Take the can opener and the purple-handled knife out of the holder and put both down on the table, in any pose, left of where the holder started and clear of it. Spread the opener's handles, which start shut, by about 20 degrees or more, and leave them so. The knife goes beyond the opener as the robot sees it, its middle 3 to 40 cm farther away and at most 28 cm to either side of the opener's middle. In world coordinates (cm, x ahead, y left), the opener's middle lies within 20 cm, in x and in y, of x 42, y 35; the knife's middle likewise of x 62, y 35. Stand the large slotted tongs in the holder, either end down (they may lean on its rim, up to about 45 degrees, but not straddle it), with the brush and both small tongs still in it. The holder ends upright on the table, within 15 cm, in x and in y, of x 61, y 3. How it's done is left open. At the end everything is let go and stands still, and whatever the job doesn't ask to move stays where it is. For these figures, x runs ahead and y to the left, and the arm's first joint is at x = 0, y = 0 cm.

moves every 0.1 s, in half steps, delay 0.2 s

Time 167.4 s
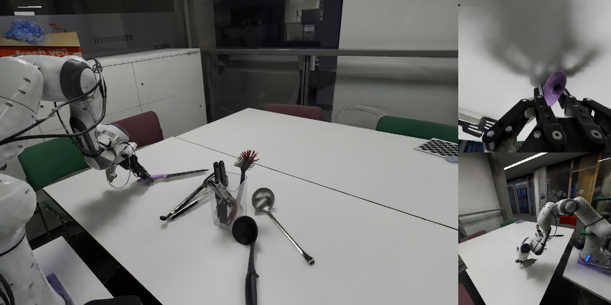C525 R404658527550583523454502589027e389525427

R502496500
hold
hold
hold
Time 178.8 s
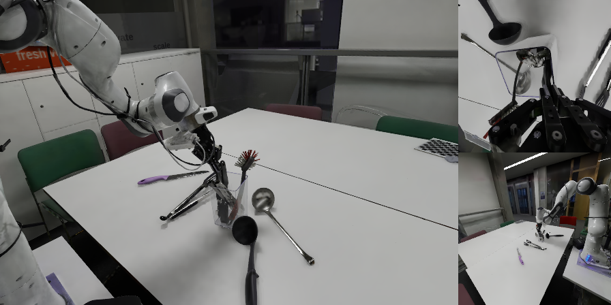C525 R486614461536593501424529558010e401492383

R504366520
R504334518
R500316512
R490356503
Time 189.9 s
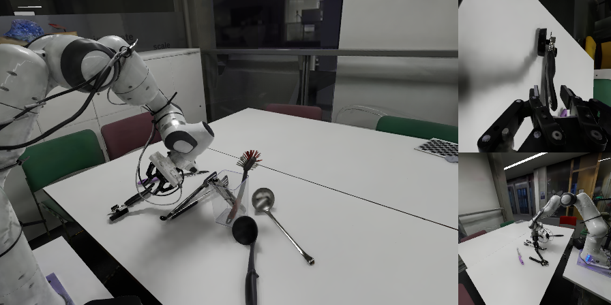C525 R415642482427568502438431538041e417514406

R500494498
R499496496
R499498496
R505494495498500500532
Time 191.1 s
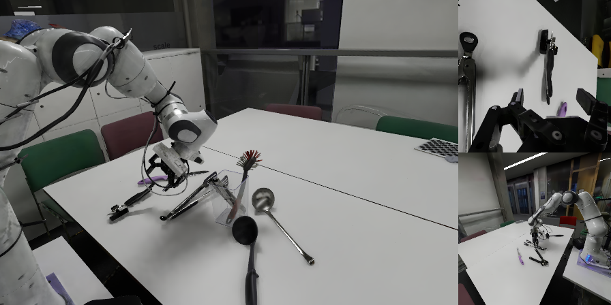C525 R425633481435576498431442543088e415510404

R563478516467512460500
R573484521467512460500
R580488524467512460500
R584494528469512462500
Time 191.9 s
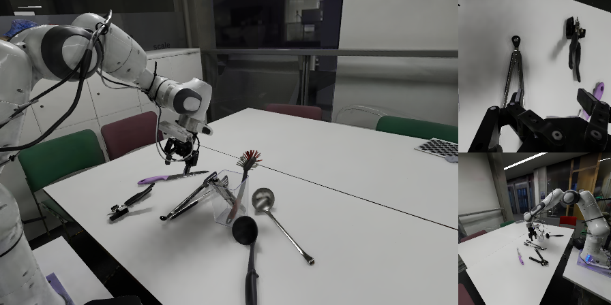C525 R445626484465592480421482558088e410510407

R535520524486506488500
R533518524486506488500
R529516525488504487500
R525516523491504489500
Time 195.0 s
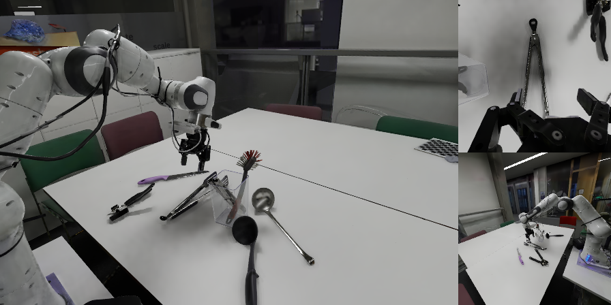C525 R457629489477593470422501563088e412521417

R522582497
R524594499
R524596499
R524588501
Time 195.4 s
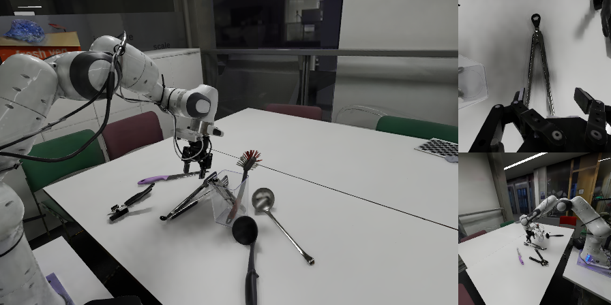C525 R459639487476592470423501564081e414525418

R520588499
R516586498
R510570501
R506554501
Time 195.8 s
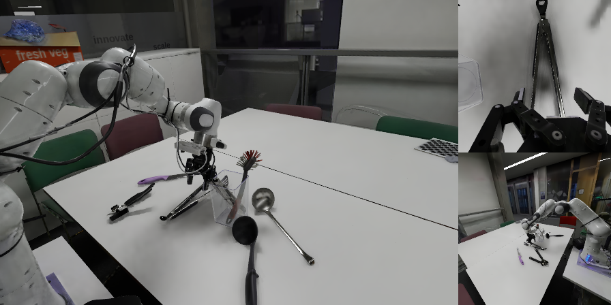C525 R461651485476592469423501564081e416530420

R505534505
R505518507
R507510507
R507510507
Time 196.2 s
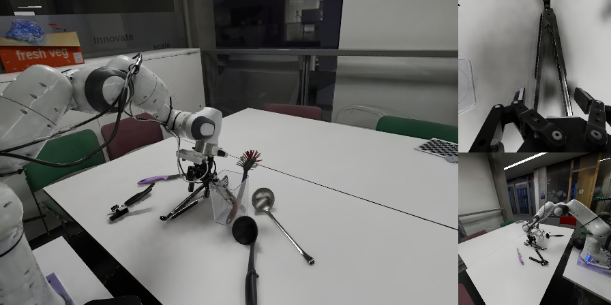C525 R461656485476592469423501564081e417532421

R505510507504498499460
R505510507504498499460
R505510505504498501460
R502508504504498501460
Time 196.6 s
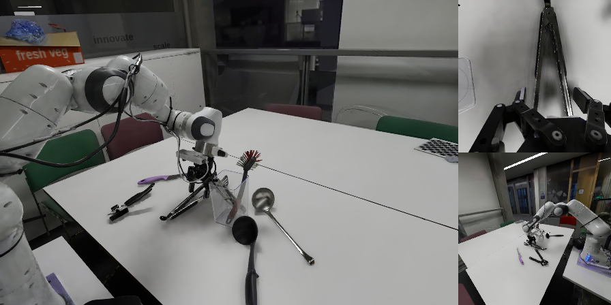C525 R461656485477592470423501564069e417533421

R502506502502500502460
R498506502502500502460
R496506502500500502460
R494506503500500502468
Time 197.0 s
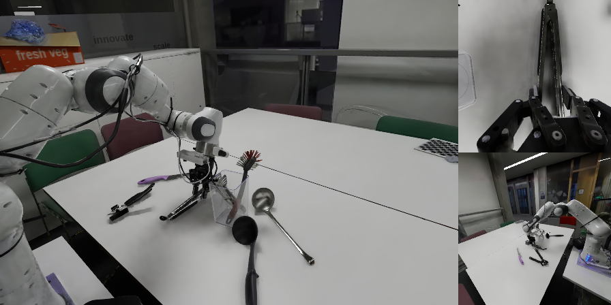C525 R462657485477593471422501563033e417533421

R494506503500500502472
R494506503500500502472
R494506503500500502472
R494506503
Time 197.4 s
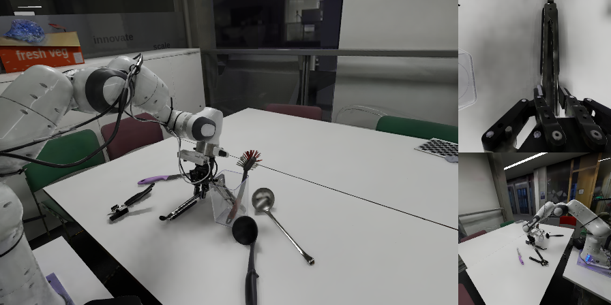C525 R462657485477593471422500563029e417532421

R494506503
R494506503
R494506503
R496496502500502500490
R498488502
R508462501503506492490
R516436498504510485490
R531400492509518473490
R540366479510524465490
R546340462509528457490
R529366456504520465490
R526366450503520463490
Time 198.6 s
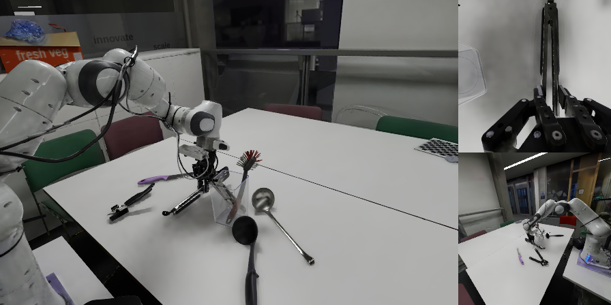C525 R469647488486597479428505570029e414525418

R528368448505524459490
R535360445508528453490
R535350443510530450490
R531344442510530450490
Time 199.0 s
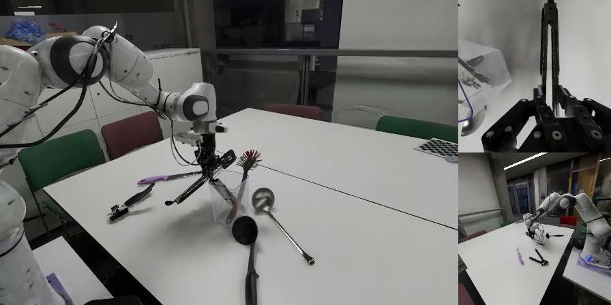C525 R475631485501599483438514577029e408512411

R525344440512530450490
R523346443514530450490
R519352445514530450490
R517358445516530452490
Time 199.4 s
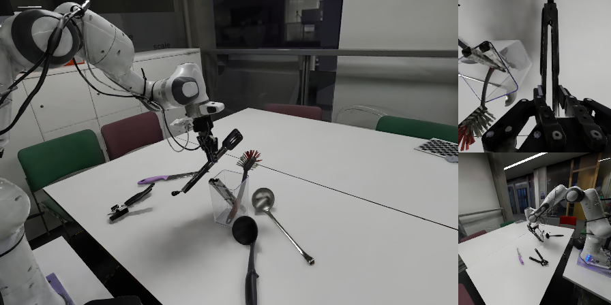C525 R481611481523596487453523585029e400502402

R516364448516530452490
R516368450516530454490
R516372452518530453490
R516376454518530453490
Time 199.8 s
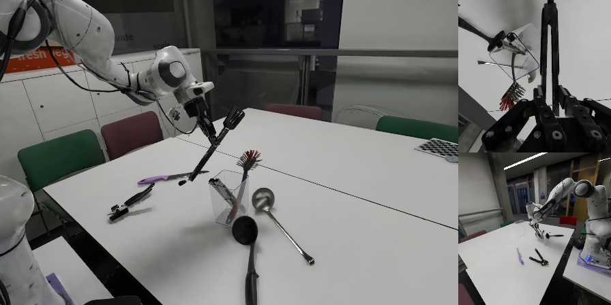C525 R486594477544589488472527592029e394495392

R514382452516530452490
R512388448516532452490
R512396448516532452490
R512402448516532452490
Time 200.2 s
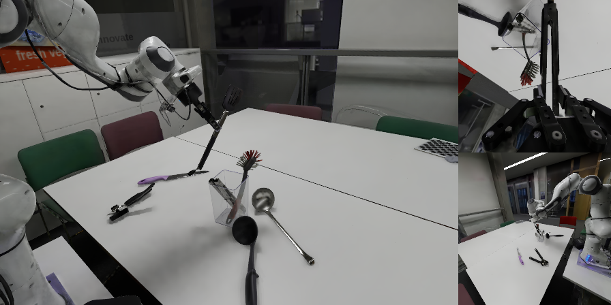C525 R489577474564576487492523597029e391491385

R512412448516532452490
R512420448516530452490
R510434450516528454490
R508446453515526456490
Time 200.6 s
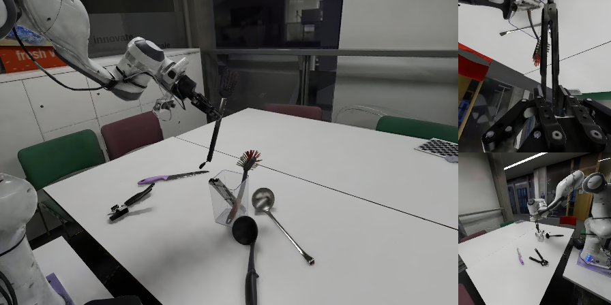C525 R491569470576563482509517598029e389490382

R506454455513522462490
R507460459512520466490
R507464461512518466490
R510466465510516468490
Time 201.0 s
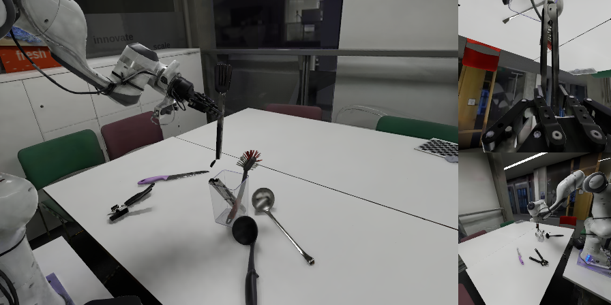C525 R492566466583550476522509597029e388489382

R508470469509514473490
R509472475507512475490
R507472479504508481490
R506470483502506486490
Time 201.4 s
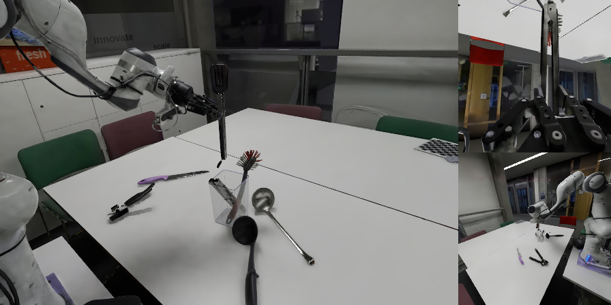C525 R493566463586543473529503596029e388490383

R504468485502504488490
R504466487502504488490
R502466488502504488490
R502468488503502490490
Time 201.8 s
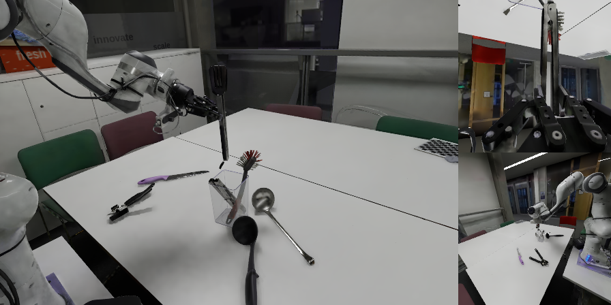C525 R494567463587541472530502595029e388490383

R501472490501502492490
R501478492
R501484492
R499492494
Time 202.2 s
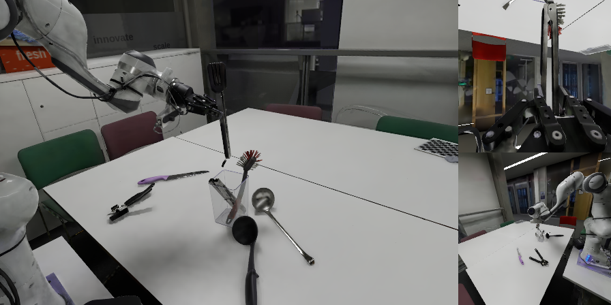C525 R494564462588537471531501595029e388490383

R499498496
R499502496
R500504498
R500504498
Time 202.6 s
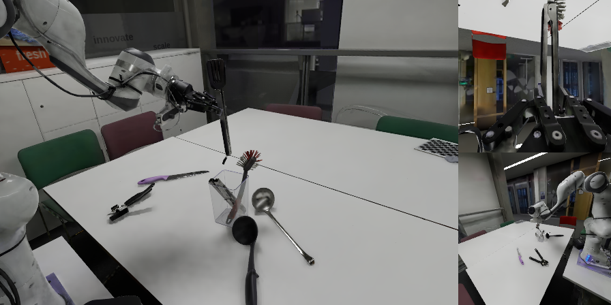C525 R494562461588537471532500595029e388489382

hold
hold
hold
hold
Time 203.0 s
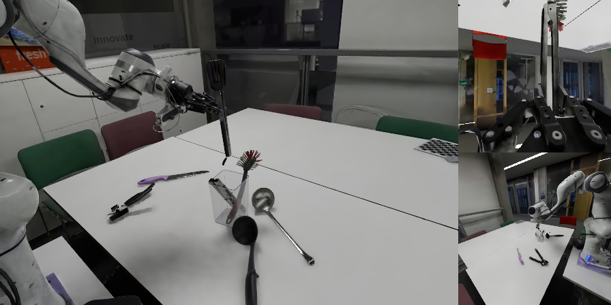C525 R494563461588537470532500595029e387489382

R500508502
R500518502
R501542504
R501564506
R502586512
R504602516
R506594519
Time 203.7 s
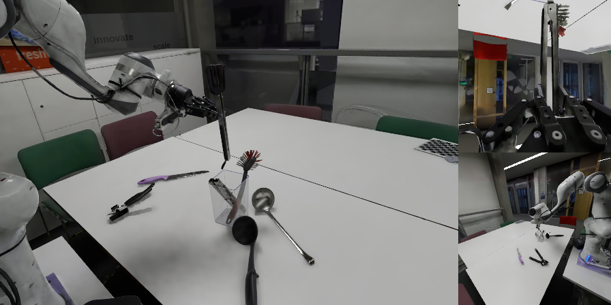C525 R493568460588537471531501595029e388490384

R508598519
R510600519
R510592517
R512596515
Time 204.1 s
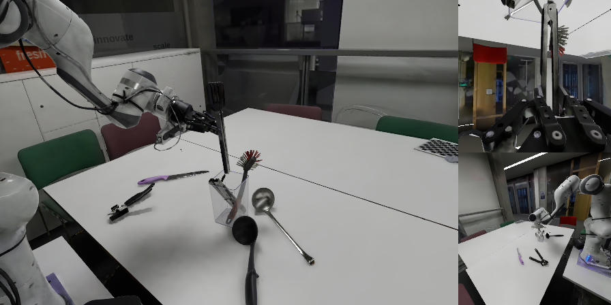C525 R492581461588537471531501595029e389492390

R512598513
R513586510
R515582508
R515572508
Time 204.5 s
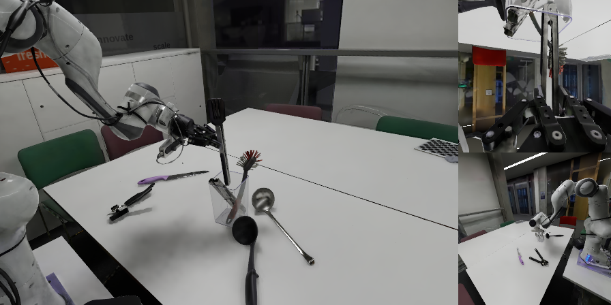C525 R491593461588537471531501595029e390496397

R517566508
R515556508
R515550508
R515546506
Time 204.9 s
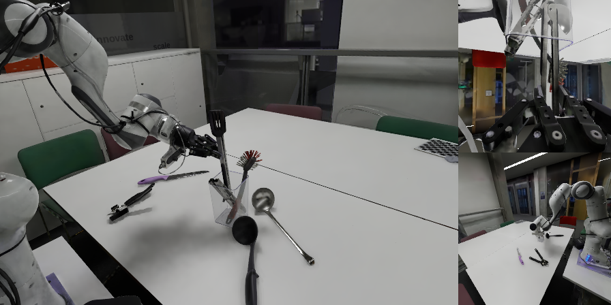C525 R491601461589536471531501595029e391498401

R517544506
R517542506
R517536508
R517536508
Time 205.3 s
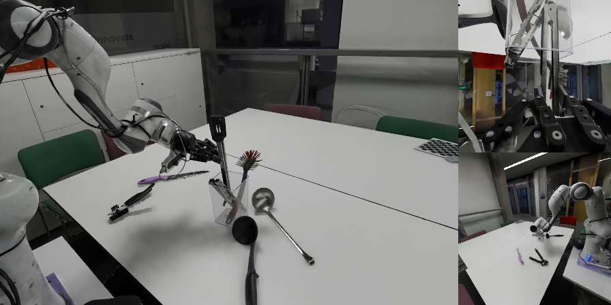C525 R491605461588537471531501595029e391500403

R517536508
R517532508
R517528510
R515522510
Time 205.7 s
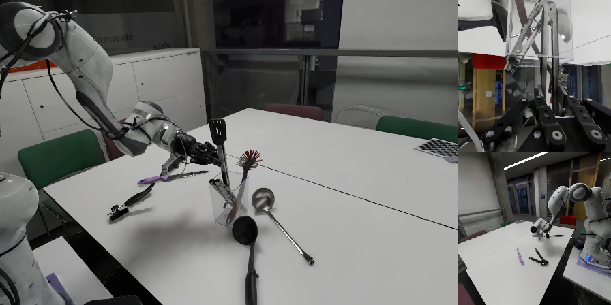C525 R492607461588536471531501595029e391501404

R515520510
R515520508
R515520508
R513518508
R509514507
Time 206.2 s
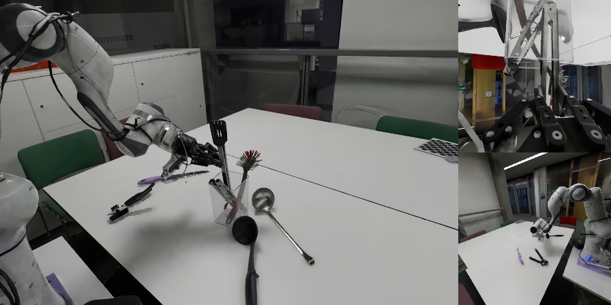C525 R492608461588537471531501595029e392502405

R503508506
R501502504
hold
R496496501
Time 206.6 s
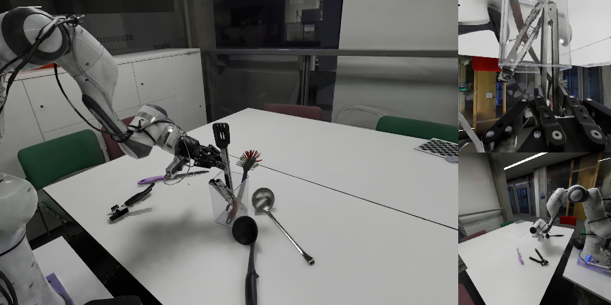C525 R494610462588537471531500595029e393503407

R498496498
R498496496
R498496496
R498496496
R498496496
R498496496
R498496496
R498496496500500500540
R498496496500500500540
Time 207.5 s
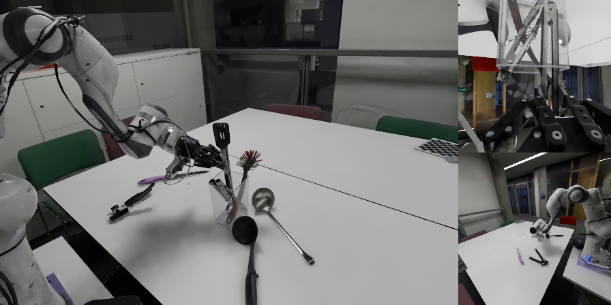C525 R494610462588537471531500595029e393503407

R498498496500500500540
R498498496500500500535
R498498496500500500526
R498500496500500500518
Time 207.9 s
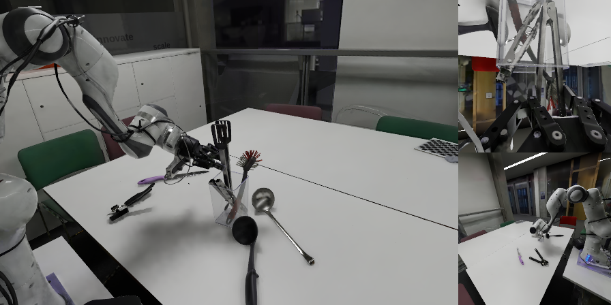C525 R494610462588537471531500595055e393503407

R498500496500500500509
hold
R498504498
hold
